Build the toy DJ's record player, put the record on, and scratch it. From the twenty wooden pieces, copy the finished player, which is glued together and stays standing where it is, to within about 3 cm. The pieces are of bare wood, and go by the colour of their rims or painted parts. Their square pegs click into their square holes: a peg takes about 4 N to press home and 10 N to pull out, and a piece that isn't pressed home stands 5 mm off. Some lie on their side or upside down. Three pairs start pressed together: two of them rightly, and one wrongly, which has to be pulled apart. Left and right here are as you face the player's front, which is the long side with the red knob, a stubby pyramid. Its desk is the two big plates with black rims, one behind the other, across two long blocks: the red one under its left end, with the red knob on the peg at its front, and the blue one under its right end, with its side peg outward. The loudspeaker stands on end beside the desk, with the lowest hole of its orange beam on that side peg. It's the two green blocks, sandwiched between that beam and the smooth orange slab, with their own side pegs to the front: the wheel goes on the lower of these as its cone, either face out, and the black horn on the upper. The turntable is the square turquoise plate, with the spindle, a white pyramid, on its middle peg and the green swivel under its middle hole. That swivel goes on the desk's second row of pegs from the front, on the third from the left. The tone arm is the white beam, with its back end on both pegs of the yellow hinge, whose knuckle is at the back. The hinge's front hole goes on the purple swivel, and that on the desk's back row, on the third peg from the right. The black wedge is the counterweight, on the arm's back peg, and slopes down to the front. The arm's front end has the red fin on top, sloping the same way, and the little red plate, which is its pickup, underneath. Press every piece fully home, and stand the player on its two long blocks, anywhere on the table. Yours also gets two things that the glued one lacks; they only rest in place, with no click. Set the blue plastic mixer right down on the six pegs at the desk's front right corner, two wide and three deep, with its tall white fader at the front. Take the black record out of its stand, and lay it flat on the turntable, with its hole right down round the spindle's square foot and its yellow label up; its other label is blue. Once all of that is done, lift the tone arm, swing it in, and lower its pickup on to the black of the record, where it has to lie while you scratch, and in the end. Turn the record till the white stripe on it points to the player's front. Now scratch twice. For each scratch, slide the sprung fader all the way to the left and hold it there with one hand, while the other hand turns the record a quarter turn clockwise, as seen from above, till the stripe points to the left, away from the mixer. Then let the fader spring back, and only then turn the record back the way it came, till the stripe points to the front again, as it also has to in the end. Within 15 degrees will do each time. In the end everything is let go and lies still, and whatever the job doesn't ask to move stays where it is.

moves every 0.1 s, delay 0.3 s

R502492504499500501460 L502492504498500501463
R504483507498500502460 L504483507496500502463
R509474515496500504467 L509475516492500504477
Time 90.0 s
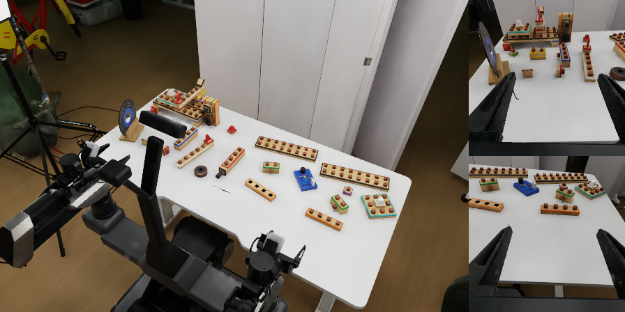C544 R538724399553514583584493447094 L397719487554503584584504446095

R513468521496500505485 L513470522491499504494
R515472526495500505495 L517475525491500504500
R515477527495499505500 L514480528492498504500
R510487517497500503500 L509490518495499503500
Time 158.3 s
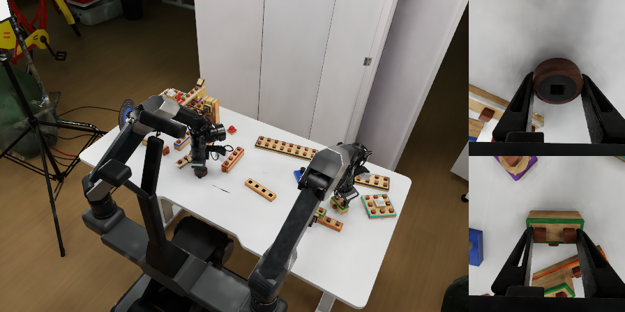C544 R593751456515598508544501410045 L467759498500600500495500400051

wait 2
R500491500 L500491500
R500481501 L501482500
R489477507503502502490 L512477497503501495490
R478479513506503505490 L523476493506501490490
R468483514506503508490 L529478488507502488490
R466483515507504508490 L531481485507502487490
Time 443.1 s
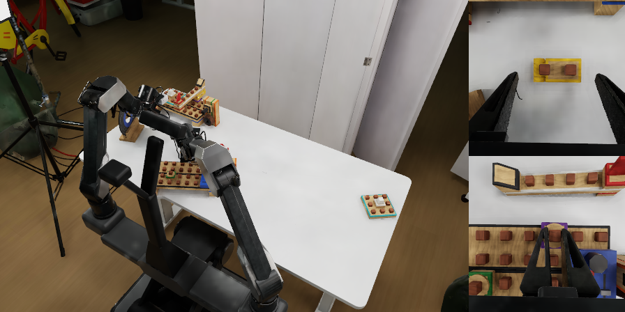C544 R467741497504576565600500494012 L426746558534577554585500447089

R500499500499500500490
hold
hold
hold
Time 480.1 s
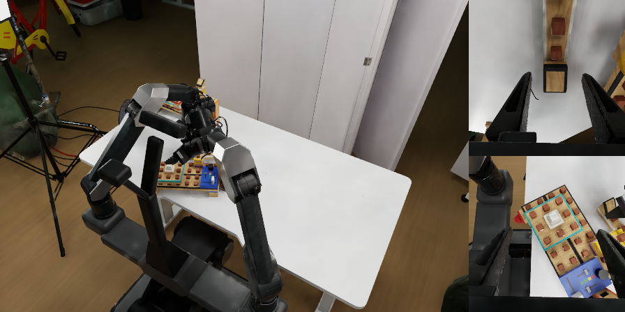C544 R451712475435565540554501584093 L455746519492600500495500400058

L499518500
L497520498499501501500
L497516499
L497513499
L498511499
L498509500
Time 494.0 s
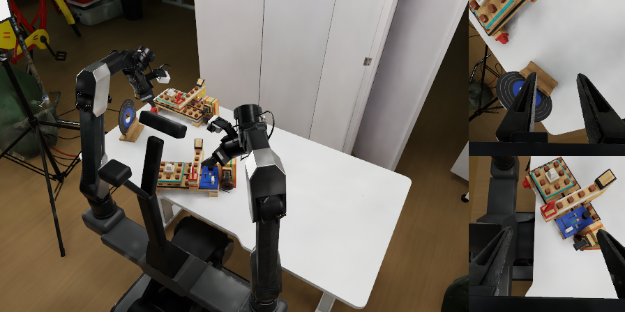C544 R483694455435565540553501585093 L417708547517592537547525415047

L474497506501481492500
L473497505500481493500
L473497505501481493500
L473498504501481493500
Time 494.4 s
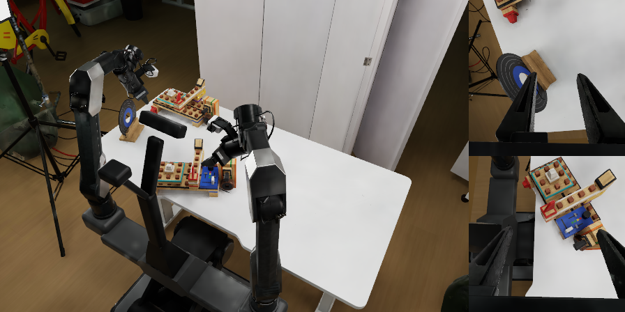C544 R483694455435565540553501585093 L408708549516590541570519431047

L474497502501482493500
L475497502501483493500
L478498502501485493500
L480498501501486494500
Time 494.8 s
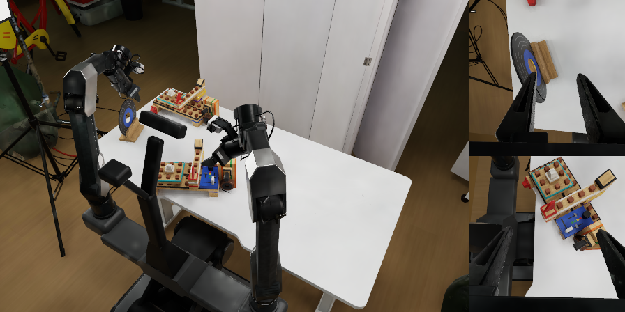C544 R483694455435565540553501585093 L399708551513589545587511452047

L483499501501488495500
L485499500501490496500
L488500500501492497500
L490500500501493497500
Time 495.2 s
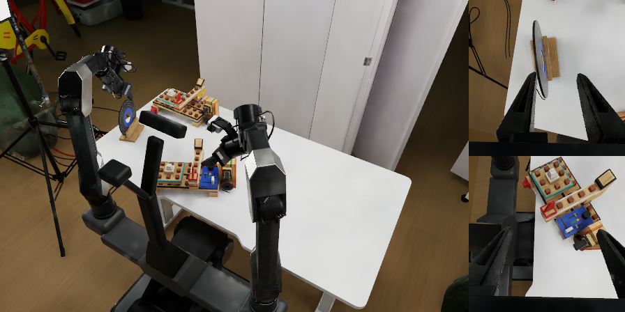C544 R483694455435565540553501585093 L391708552512587548595504470047

L492501501501495498500
L493502501501496498500
L496504501501497499500
L497505501
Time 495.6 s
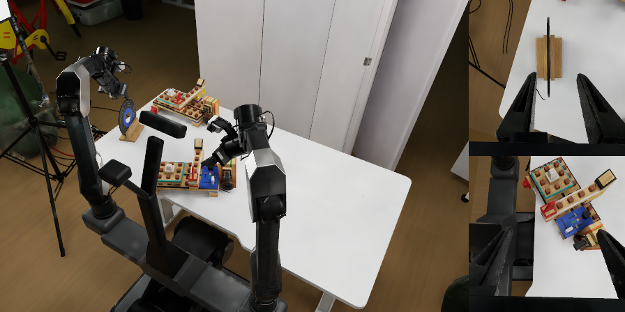C544 R483694455435565540553501585093 L388709552510587549598500479047

L498505501
L498505501
L498502500
hold
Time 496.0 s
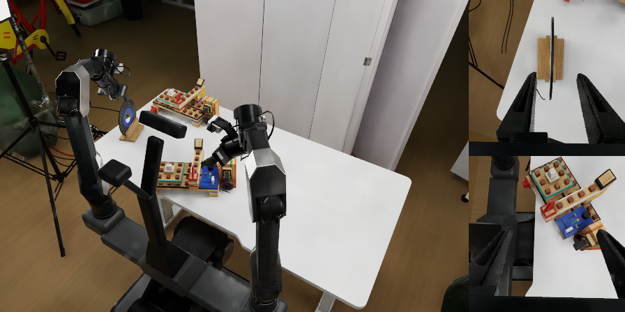C544 R483694455435565540553501585093 L387711553510586550598499481047

L498498500
L498499500
L498499500
hold
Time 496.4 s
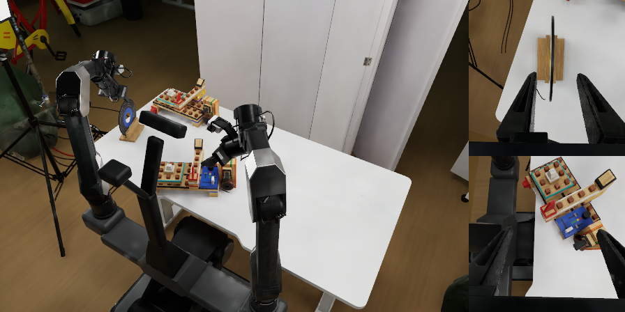C544 R483694455435565540553501585093 L387712553510586550598499481047

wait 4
L499509502501501500484
L499517504501502500484
L499520502500502500491
L501517502
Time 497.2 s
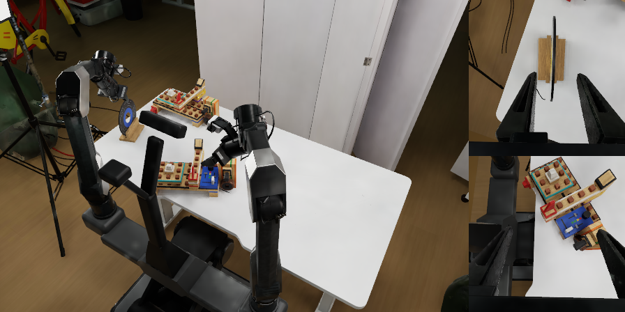C544 R483694455435565540553501585093 L387713554510585551598500481041

L501514502
L502512502
L502511502
L502510502
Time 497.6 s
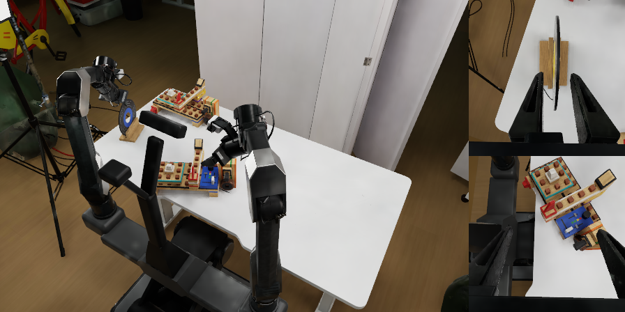C544 R483694455435565540553501585093 L386718555510585552598500480032

L502509501
L502509501
L502509501
L502507501
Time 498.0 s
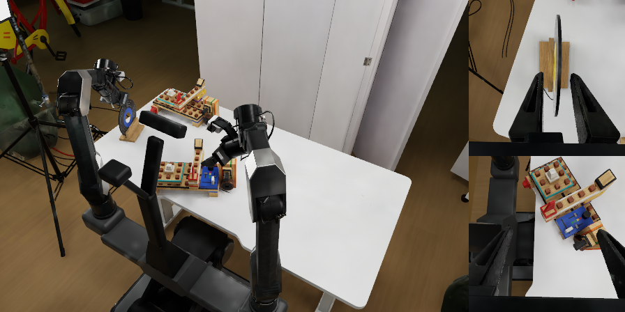C544 R483694455435565540553501585093 L386721556510585552598500480032

L502504500
L502503500
L502502500
L502502500
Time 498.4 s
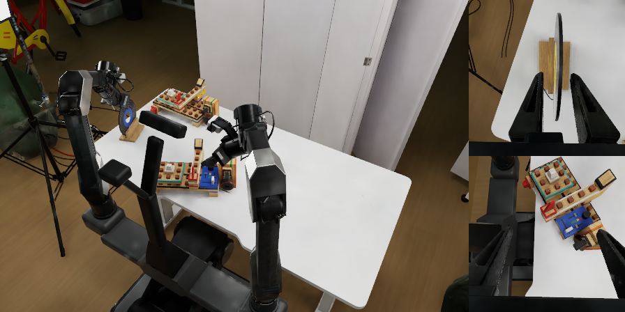C544 R483694455435565540553501585093 L386723556510585552598500480032

L502502500
L501502500
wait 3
L500500500499500500468
L500500500499500500468
L500500500500500500483
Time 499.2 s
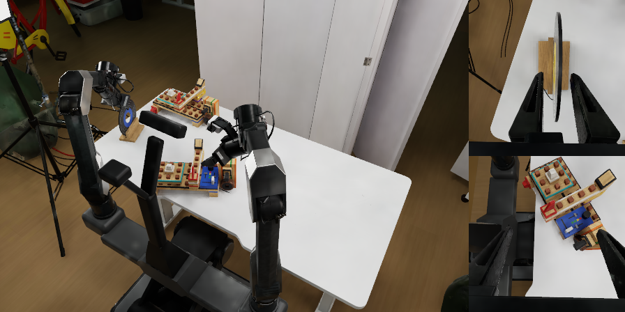C544 R483694455435565540553501585093 L386723556511585552598500480032

hold
hold
hold
hold
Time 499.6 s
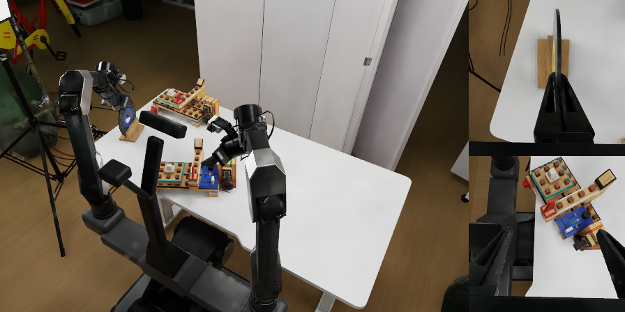C544 R483694455435565540553501585093 L387724556511586551598499480003

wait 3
R493502507500498501500 L500490501
R487505515500496501500 L500481501
R481508520500495500500 L500469502
R478511522500494500500 L500462502
R482507516500495500500 L500470502
R481509517500495500500 L504485496496496495498
R476511520500494500500 L509495488490491490498
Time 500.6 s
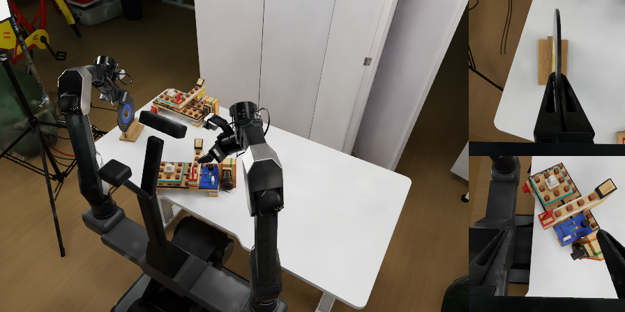C544 R477696462433564537548501587093 L386715556511586550598499480003

R472515520500493500500 L511503487488490488498
R472517519500493500500 L511508488488490489498
R475514515500494500500 L511512486487489490498
R478513513500495500500 L511512486487489490498
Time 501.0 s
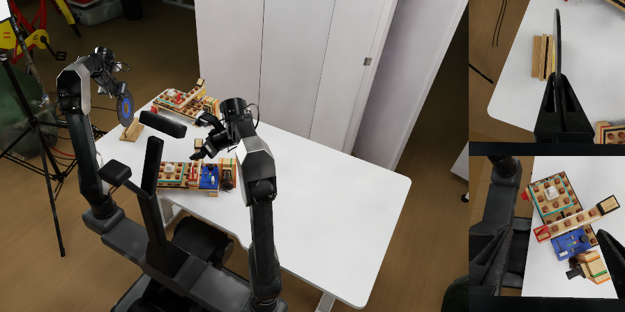C544 R469700469430564532542501591093 L389711553516589544599487491003

R481511510500496500500 L511512485487489491498
R484510508500496500500 L510511485487489491498
R486508507501497500500 L511511484486489491498
R488507506501497500500 L510510484486488492498
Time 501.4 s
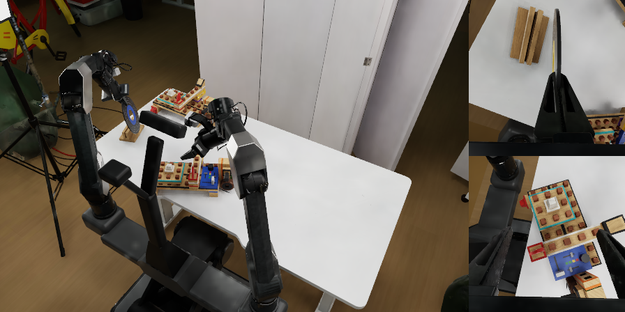C544 R461705474429564527537501593093 L392715547522593531596474512003

R489506504 L510510484485488493498
R491505504500498500500 L510509483485488493498
R491505503 L510509483485488494498
R492505503500498500500 L510507484485488494498
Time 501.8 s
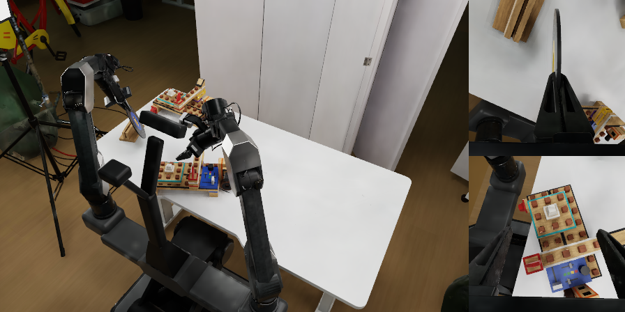C544 R457707476428564525533500594093 L396718542528594519588467534003

R492505502 L510506483485488495498
R492505503 L509506483485488495498
R492505502500498500500 L509505483484488495498
R492504502 L508505483484488496498
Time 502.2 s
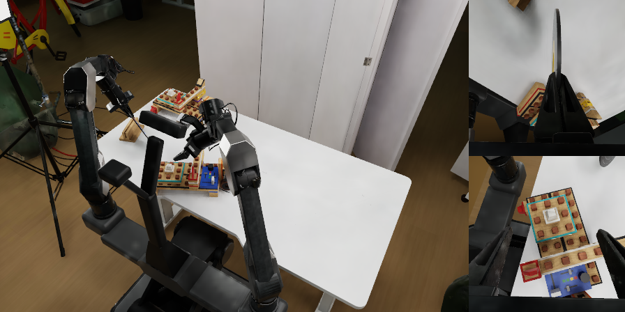C544 R455709477427564524532500595093 L399721536534594506576469557003

R495503502 L509504484484488497498
R497502500 L509502484484488497498
R498500500 L509502484484488497498
R498500500 L508501485484488498498
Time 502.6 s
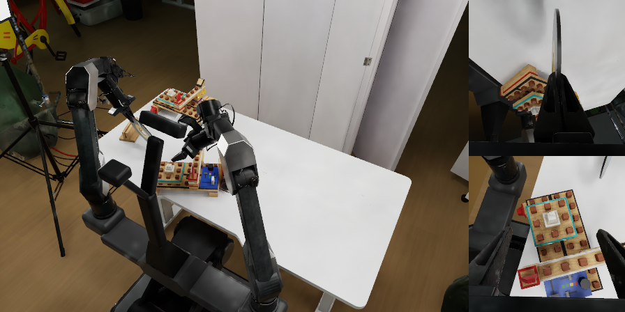C544 R453711478427564523530500595093 L402723531539592494562478575003

R498500500 L509500484484488498498
R498500500 L510499485483487497498
L512496486484487496498
L512495487484488496498
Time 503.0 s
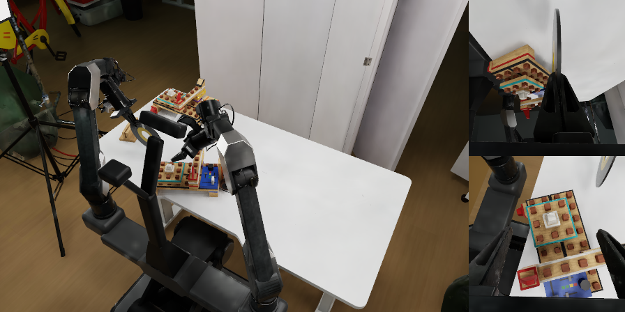C544 R452710478427564523530500595093 L405723525545588482546494588003

L514493488485488495498
L515492490485487495498
L516489491485487494498
L516487491485488493498
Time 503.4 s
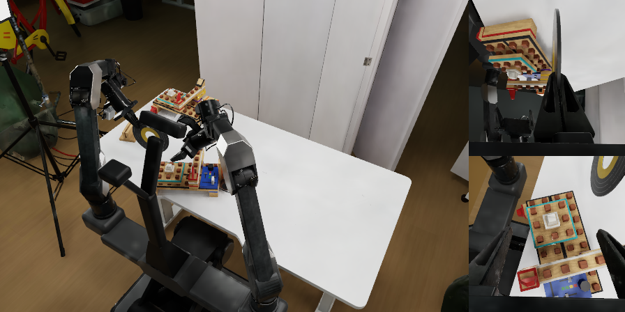C544 R452711478427564523530500595093 L410721521554580474529511595003

L516486493486488492498
L517485494486488492498
L517484494486488491498
L516482494486489491498
